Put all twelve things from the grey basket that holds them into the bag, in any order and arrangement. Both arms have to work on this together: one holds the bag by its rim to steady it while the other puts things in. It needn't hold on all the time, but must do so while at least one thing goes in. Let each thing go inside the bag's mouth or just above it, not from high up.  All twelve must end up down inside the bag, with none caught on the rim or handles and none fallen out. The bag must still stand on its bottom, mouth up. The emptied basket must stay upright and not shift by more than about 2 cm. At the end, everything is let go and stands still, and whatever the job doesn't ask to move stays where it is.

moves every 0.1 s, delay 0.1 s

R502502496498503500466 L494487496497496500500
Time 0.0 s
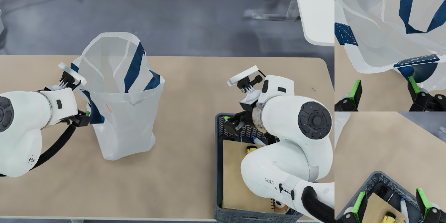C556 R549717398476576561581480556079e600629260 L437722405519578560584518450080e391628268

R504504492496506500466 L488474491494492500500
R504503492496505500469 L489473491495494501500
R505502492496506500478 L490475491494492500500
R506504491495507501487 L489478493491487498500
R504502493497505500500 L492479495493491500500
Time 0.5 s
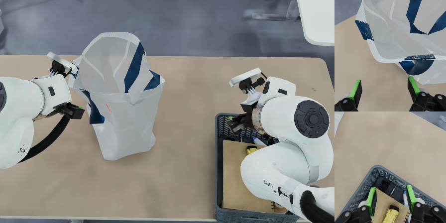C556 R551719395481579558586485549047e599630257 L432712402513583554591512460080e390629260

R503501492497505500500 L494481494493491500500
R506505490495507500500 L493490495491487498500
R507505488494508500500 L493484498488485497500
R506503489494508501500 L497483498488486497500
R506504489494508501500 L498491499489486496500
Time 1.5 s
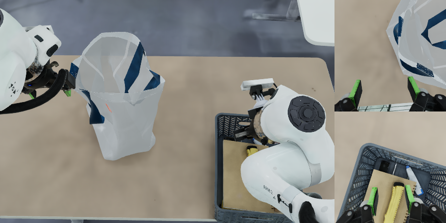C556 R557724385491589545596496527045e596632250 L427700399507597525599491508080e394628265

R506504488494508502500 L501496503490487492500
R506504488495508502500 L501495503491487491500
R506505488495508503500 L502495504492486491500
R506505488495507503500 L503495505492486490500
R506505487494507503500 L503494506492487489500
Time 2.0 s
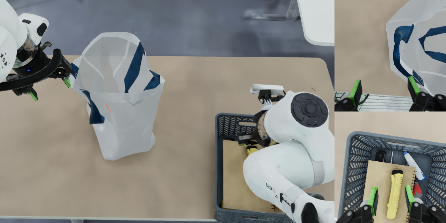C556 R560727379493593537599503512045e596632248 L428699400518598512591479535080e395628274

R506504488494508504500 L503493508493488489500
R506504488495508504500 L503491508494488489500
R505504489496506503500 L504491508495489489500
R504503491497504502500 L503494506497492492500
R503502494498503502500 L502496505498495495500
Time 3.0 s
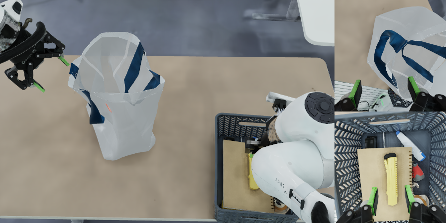C556 R564730371490596526599512494045e597633245 L430693407541591508568463564080e394628281

R501500498 L500498502
hold
hold
hold
R498514499500501501500 L507511501500500500460
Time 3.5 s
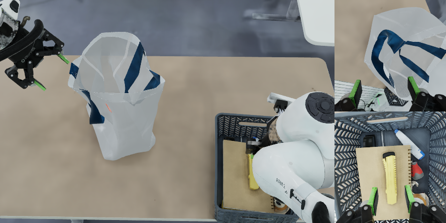C556 R564731370491596525599512493045e596633245 L430693408544590509565462565080e394628282

R497526499 L512521501500499500460
R495530500 L514526503501499500463
R496515502 L507513502501499500473
R497509501 L504508501500500500482
R498511501 L505509501500500500491
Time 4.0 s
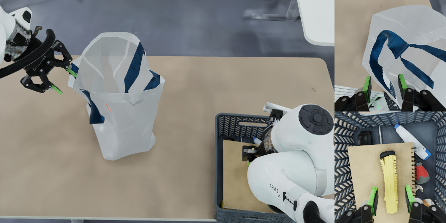C556 R563740370490596525599512492045e596632249 L435701408543590509565462565045e394628283

R497515501 L506513501
R497512502 L505510502
R497508501 L503507500
R498507500 L503506501
R498508500499500500500 L504507501
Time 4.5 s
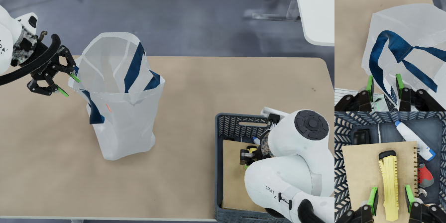C556 R562745370490596525599512492045e595631253 L437705408543590509565462566040e395628284

R498508501 L504507502
R498508502 L504507501
R498504502 L502504501
R499502501
hold
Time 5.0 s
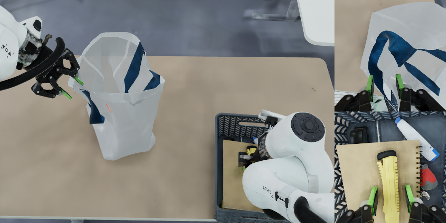C556 R562748370490597524599512492045e595630256 L439708409543590509565462566040e395628285

hold
R499500500500500501460 L500500500500500500460
R499500500500500501460 L500500500500500500460
R499500500500500500460 L500500500500500500463
R500500501500500500467 L500500500500500500473
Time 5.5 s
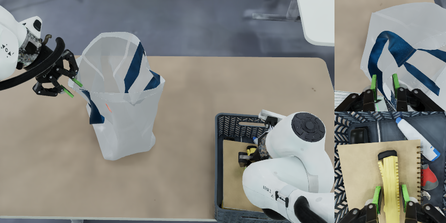C556 R562748370490597524599512492030e595630256 L439708409543590509565462566023e395628285

R500500500500500500473 L500500500500500500482
R500500500500500500473 L500500500500500500491
R500500500500500500473 L500501500500500500493
L500501500500500500493
R501486500 L500501500500500500493
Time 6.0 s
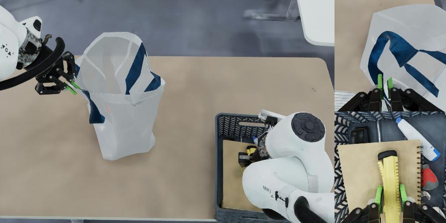C556 R562748370490597524599512492026e595630255 L439708409543590509565462566007e395628285

R502472500501499500490
R499452501
R495446502501498501490
R485446508500498501490
R479450512500497501490
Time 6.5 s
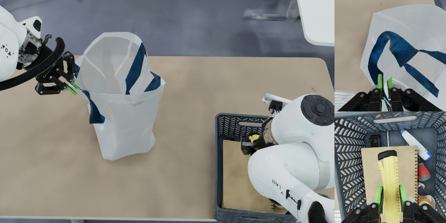C556 R560729372488596526599514494026e597633246 L439708409543590509565462566007e395628285

R471455515501497501490
R467457518501497502490
R463463519501497501490
R461464521501497501490
R459467521501497501490
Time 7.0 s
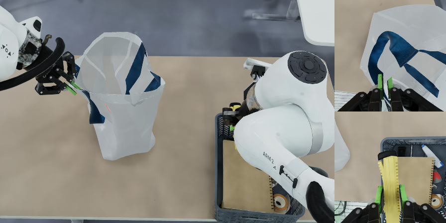C556 R543706380484594528599517501026e596631252 L439708409543590509565462566007e395628285

R459469521501497502490
R463475519
R470481516500499500490
R473484514500498500490
R482488509
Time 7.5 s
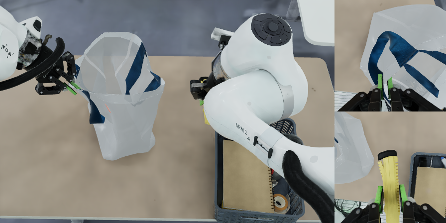C556 R524693390480593530598519505026e592629265 L439708409543590509565462566007e395628285

R481490510500499501490
R476489512501499501490
R467486516501498501490
R479491511
R481492511500499500490
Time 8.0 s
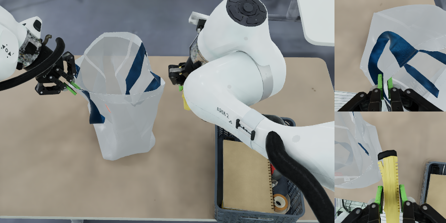C556 R512688396477593530597521508026e589628275 L439708409543590509565462566007e395628285

R476491512501499500490
R466490516501498501490
R478495512
R480495511
R475495511501499500490
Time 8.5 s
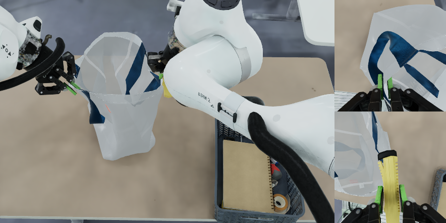C556 R500685403475592531597522511026e586630287 L439708409543590509565462566007e395628285

R465495516501498501490
R479498513
R480498513500499500490
R474499511500498500490
R465501516
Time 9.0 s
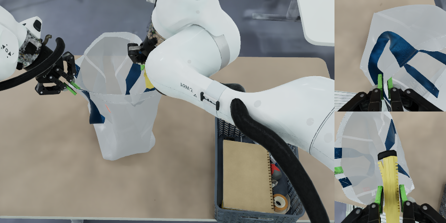C556 R487684409474591531596523514026e582633298 L439708409543590509565462565007e395628285

R479502513500499501490
R482504511
R477508510501499501490
R468514515501498501490
R479510513
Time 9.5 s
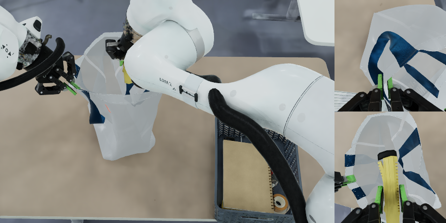C556 R473688415471591531596525516026e576639310 L439708409543590509565462565007e395628285

R488512508
R489519505501500500490
R483529507501499501490
R488521508
R497514503
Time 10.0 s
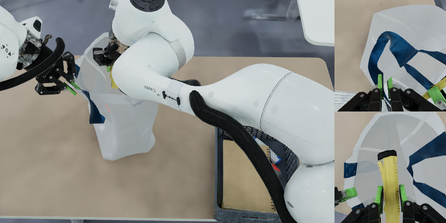C556 R465699420470590532595526518026e570645317 L439708409543590509565462566007e395628285

R500511499
R499516499
R500513501
R500509500
R500506500
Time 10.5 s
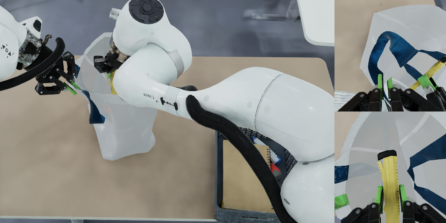C556 R464707421470590532595526518026e570646318 L439708409543590509565462566007e395628285

R499506500
R499506500
R499506500
R500505500501499500490
R500503500
